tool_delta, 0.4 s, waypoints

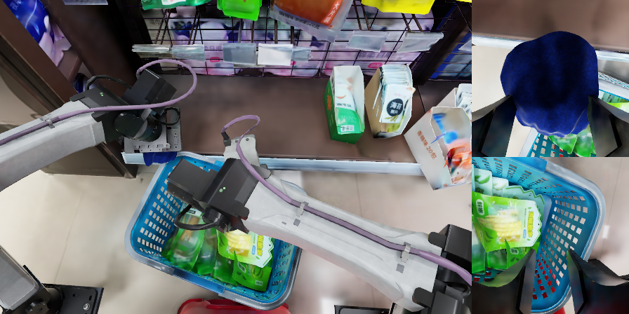R 27 562 178, 24 83 51, 96 -28 1, 36. L -209 601 342, -3 89 45, 100 2 4, 77. Camera 710, -3 89 46, 100 3 0

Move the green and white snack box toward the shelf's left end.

R598607549510549512499 L377533411496491507459
